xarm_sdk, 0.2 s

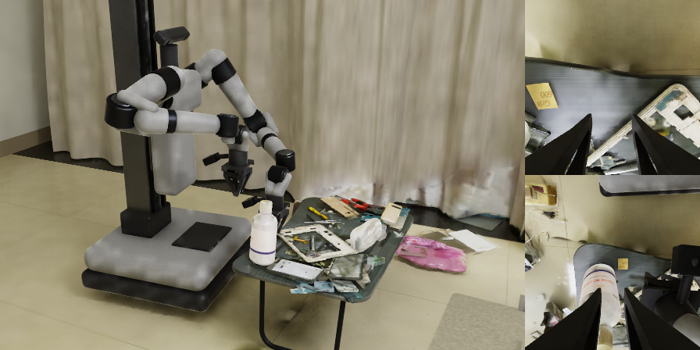R 306 -192 206, -2 -2 -100, 3 100 -3, 22. L 391 -95 39, 1 0 -100, 12 99 0, 39. Camera 930 -1646 835, -33 88 -34, 94 35 0
right.set_servo_cartesian([305.9, -192.1, 205.6, -178.6, -1.1, 178.5])
right.set_gripper_position(207)
left.set_servo_cartesian([390.8, -94.8, 38.9, 179.9, 0.3, 173.2])
left.set_gripper_position(368)

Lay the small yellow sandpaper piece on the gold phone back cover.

right.set_servo_cartesian([305.8, -192.1, 205.5, -178.5, -1.1, 178.5])
right.set_gripper_position(203)
left.set_servo_cartesian([389.9, -98.5, 39.5, 180.0, 3.6, 173.3])
left.set_gripper_position(369)
